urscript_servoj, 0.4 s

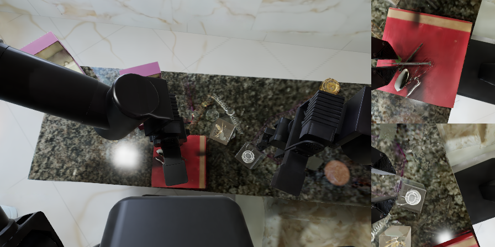R joints 47 -102 -51 -139 -2 -12 83, 277 -234 107, 0 0 -100, 34 94 0, 37. L joints 53 154 54 -134 21 17 -54, 284 37 52, 0 0 -100, -25 97 0, 11. Camera 143 -13 742, 29 2 -96, 7 -100 0
servoj([0.8243, -1.7793, -0.8868, -2.4278, -0.0379, -0.2099, 1.4534]) # right
rq_move(164) # right
servoj([0.9242, 2.6956, 0.9451, -2.3316, 0.3687, 0.2979, -0.9496]) # left
rq_move(228) # left

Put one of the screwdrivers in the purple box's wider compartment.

servoj([0.9508, 2.7124, 0.9238, -2.3224, 0.3482, 0.3131, -0.9293]) # left
rq_move(230) # left
